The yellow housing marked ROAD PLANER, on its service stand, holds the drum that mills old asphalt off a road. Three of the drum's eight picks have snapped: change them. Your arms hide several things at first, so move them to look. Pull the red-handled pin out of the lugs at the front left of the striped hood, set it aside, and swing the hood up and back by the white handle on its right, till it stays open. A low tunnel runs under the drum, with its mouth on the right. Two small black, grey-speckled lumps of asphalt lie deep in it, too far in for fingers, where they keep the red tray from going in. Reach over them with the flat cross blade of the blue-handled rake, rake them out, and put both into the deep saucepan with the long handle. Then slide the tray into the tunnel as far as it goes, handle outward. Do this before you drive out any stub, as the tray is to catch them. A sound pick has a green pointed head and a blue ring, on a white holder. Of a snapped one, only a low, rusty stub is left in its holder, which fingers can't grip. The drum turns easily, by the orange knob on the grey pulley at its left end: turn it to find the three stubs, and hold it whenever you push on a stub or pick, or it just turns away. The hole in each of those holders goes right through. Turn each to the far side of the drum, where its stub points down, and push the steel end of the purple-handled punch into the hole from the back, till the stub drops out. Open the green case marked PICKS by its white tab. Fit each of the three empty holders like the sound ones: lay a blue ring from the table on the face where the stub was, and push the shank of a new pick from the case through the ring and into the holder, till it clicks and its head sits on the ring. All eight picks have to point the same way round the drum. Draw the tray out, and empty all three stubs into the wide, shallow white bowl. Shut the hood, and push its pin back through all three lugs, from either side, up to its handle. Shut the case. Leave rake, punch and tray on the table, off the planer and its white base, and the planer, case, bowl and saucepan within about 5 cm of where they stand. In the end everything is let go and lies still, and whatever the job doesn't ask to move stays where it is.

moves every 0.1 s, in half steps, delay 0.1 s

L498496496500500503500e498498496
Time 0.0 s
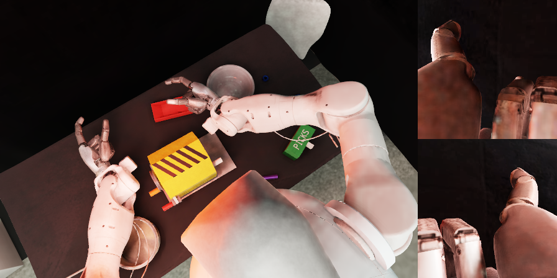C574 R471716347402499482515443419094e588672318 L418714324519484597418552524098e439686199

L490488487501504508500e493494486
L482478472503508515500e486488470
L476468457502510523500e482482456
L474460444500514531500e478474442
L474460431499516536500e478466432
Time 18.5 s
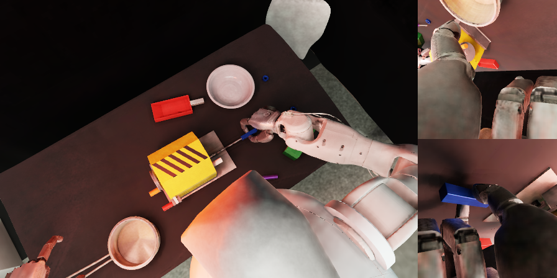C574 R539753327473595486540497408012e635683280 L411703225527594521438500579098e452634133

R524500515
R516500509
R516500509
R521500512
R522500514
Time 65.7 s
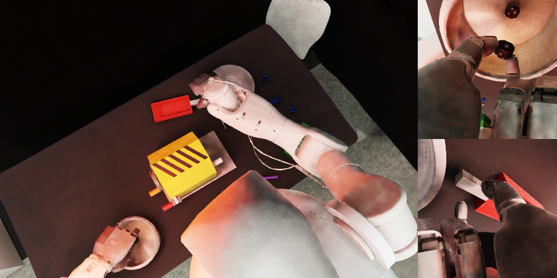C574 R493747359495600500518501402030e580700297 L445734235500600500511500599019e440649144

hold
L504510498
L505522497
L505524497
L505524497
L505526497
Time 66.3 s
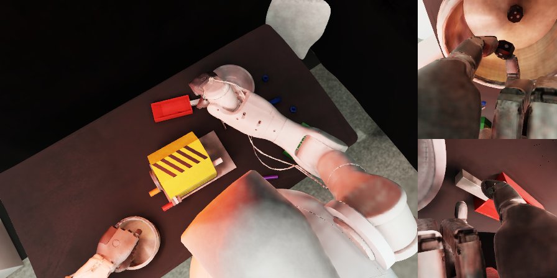C574 R493747359495600500518501402030e580700297 L446739234500600500512500599019e439650145

L505526497
L505526497
L504526498
L504518498
L501518498
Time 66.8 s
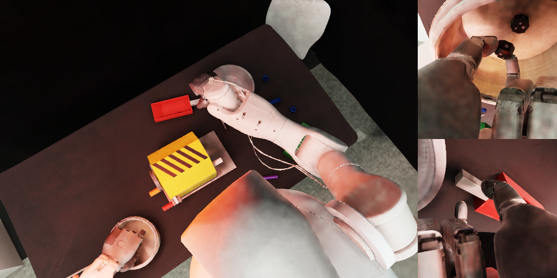C574 R493747359495600500518501402030e580700297 L447746233500600500512500599019e438653146

L500524500
L500516500500498500515
L500504500500498500515
L500500500500500500508
hold
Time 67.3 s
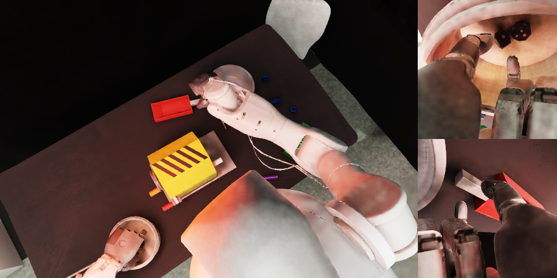C574 R493747359495600500518501402030e580700297 L447749233500600500511500599030e438654147

hold
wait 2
L500488500
L500476500
L497472500
L497482500
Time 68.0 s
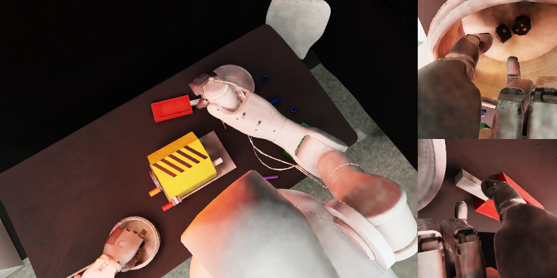C574 R493747359495600500518501402030e580700297 L447745233500600500511500599030e438653146

L496484502
L495476503
L492474504
L493480502
L496480502
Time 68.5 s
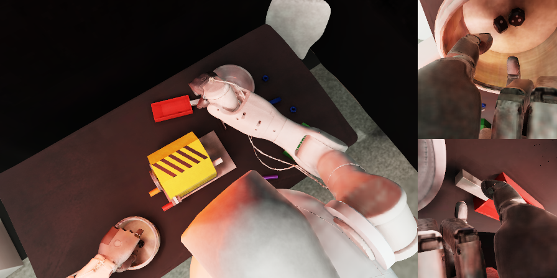C574 R493747359495600500518501402030e580700297 L446739234500600500511500599030e439650145

L495476503
L492474504
L493480502
L497492500
hold
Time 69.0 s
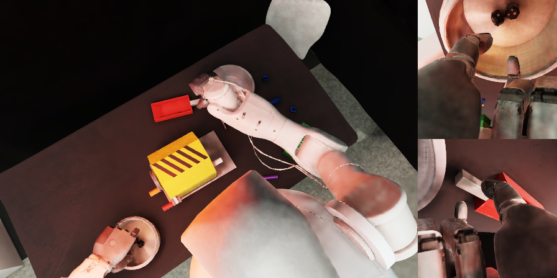C574 R493747359495600500518501402030e580700297 L444734235500600500511500599030e440648144

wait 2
R497508500
R497518500
R498512499
R498510499
R498516499e505490512
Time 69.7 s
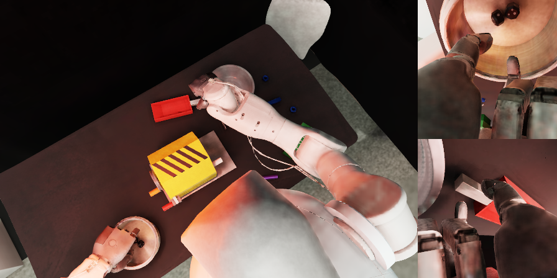C574 R493750359495600500518501402030e579700297 L444734235500600500511500599030e440648144

R498510499e507488514
R502506504
R499512502
R500510500
R500504500502500501468
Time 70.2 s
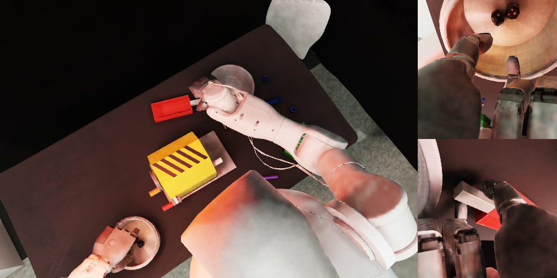C574 R493753359495600500518501402030e580699298 L444734235500600500511500599030e440648144

R500502500500500500468
R500500500500500500488
R500500500500500500488
R500500500500500500488
R500488500
R500476500
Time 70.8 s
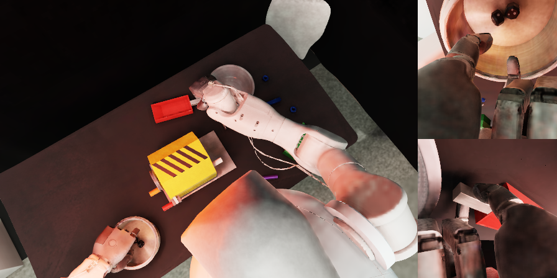C574 R492752359495600500518501402014e580699298 L444734235500600500511500599030e440648144

R502484501
R502484501
R500476500
R500482500
R500494500
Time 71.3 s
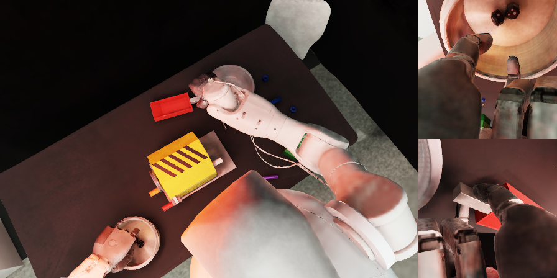C574 R492747359495600500518501402014e581699298 L444734235500600500511500599030e440648144

hold
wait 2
R504492501e504502498
R516468503499502507490e518506491
R535436508500506513490e534512484
R558412515503510513490e546514479
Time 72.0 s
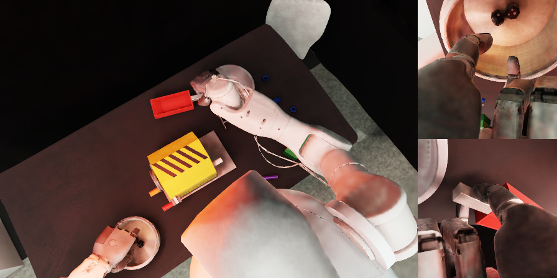C574 R496739360490599500516501401014e585700296 L444734235500600500511500599030e440648144

R581392518508512512490e555514475
R600384518512512510490e558512471
R609386516516512506490e557508469
R604398509519512503490e552504473
R585420501516510500490e541502479
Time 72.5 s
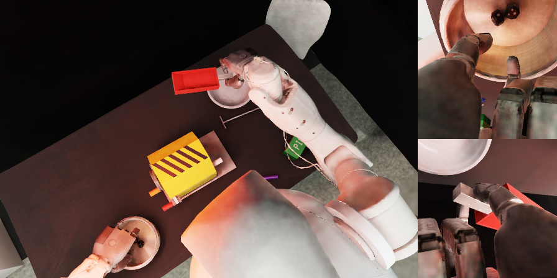C574 R522708364482597514504515401014e598703290 L444734235500600500511500599030e440648144

R551452498508506499490e523500488
R518484500e509500495
R503498500
hold
hold
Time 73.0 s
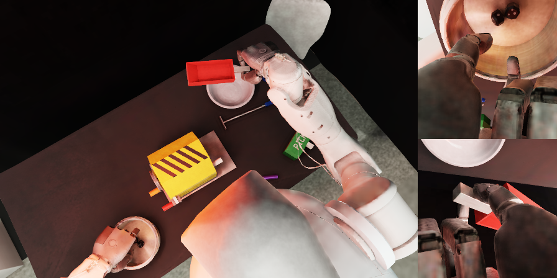C574 R529703364483597518502519402014e605702287 L444734235500600500511500599030e440648144

hold
R502514494501498498490e512498495
R505550481500492494490e538494485
R512594461498482490490e569484474
R523626436495476488490e591472467
R533642410490470484490e598458465
R543642393487466484490e591448469
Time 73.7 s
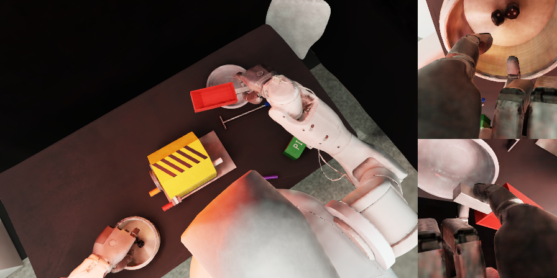C574 R533729349489599512522514403014e619697281 L444734235500600500511500599030e440648144

R547626388486468488490e577444473
R544596401486472491490e557452482
R530556436491482495490e533468491
R512520476496494499490e513488497
R503502497
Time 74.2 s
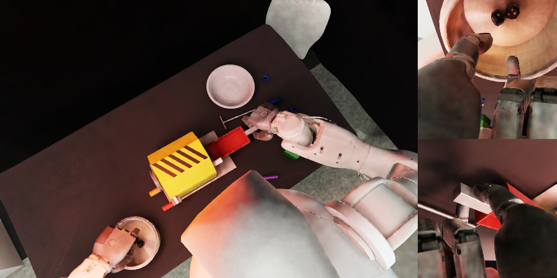C574 R541750329494600501541503409014e633687276 L444734235500600500511500599030e440648144

hold
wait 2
R492508494
R486516488503500500490
R482510490e495496519
R479502490e495490525
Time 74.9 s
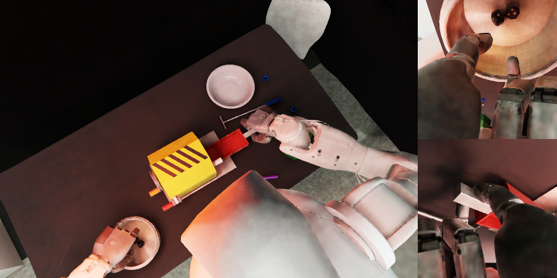C574 R539752327494600501541504409014e632688277 L444734235500600500511500599030e440648144

R479498490
R478500486
R476500488
R475500487e488506511
R481500489e491502514
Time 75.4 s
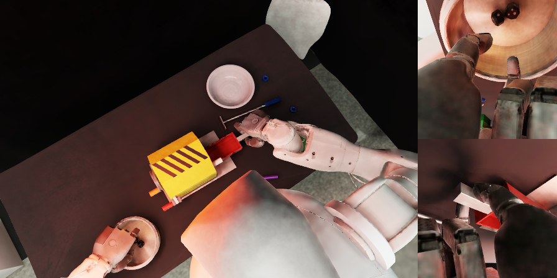C574 R533752324494600501541504409014e630690279 L444734235500600500511500599030e440648144

R481498492
R478500486
R475500487
R482498490
R482498490
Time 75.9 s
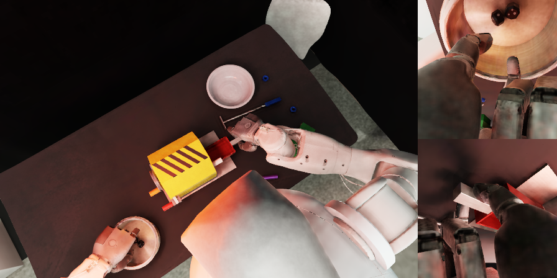C574 R528752321494600502541504409014e626693280 L444734235500600500511500599031e440648144

R478500486
R475500487
R482500490
R482500490e489506507
R478500489e485508506
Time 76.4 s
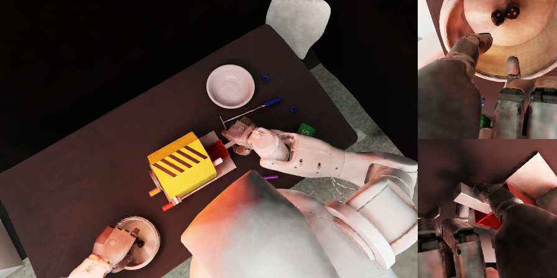C574 R522752317494600502541504409014e622696280 L444734235500600500511500599031e440648144

R476500488
R482500490
R493500496500500500514
R498500499500500500512
R500500500500500500509
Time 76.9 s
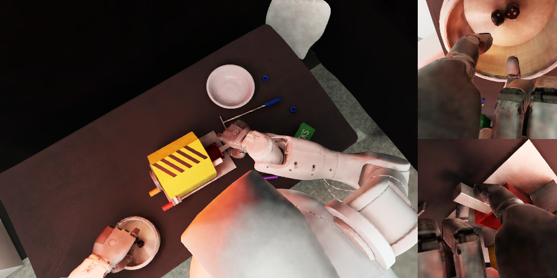C574 R519752315494600501541504409021e620698280 L444734235500600500511500599031e440648144

hold
hold
hold
R502500501493500512500
R505500504486500522500
R507502504485500524500
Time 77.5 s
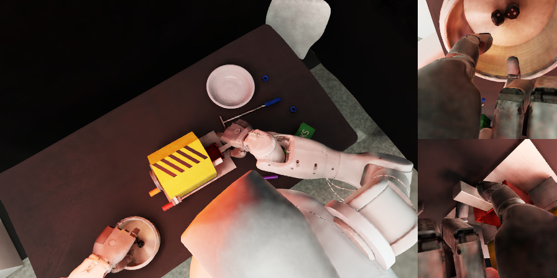C574 R519752316485599496541503409022e622697279 L444734235500600500511500599031e440648144

R507502504484500526500
R507502504484500526500
R506502505485500524500
R506500505487498525500
R507500504485498527500
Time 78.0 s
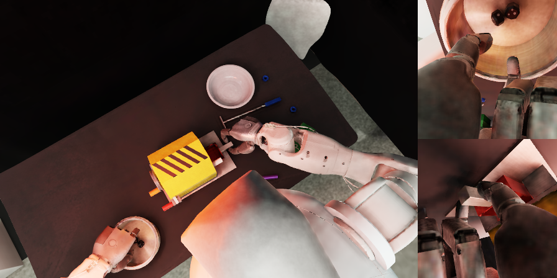C574 R520752317461590481542499409022e627693277 L444734235500600500511500599031e440648144

R504502501491500514476
R502502501499502502476
R500500500500500500487
R500500500500500500487
R500500500500500500487
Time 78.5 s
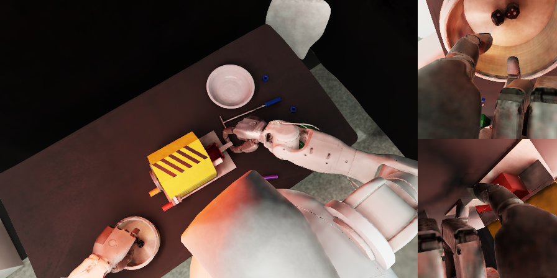C574 R521752317456587478542498409014e628693276 L444734235500600500511500599031e440648144

R490500494
R479500488
R476500485
R481500489
R481498489
R478498486
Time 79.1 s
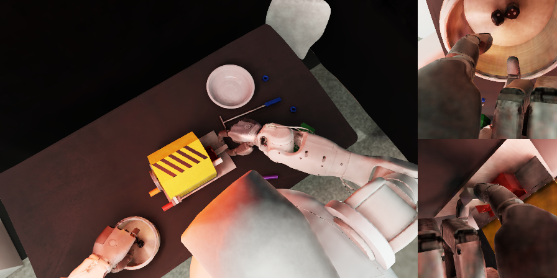C574 R515752314456587478542498409014e625696275 L444734235500600500511500599031e440648144

R476500485
R479500488
R479498488
R476498488
R476500488
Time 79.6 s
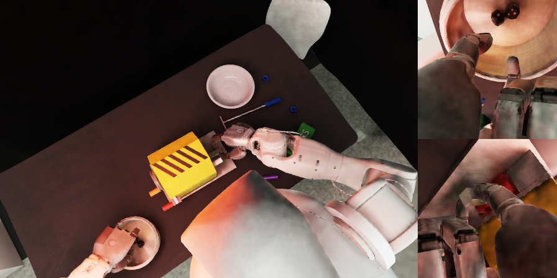C574 R509752310456587478542498409014e622699275 L444734235500600500511500599031e440648144

R488500493
R490500494
R486500491e492500509
R486500491e494500510
R490498494
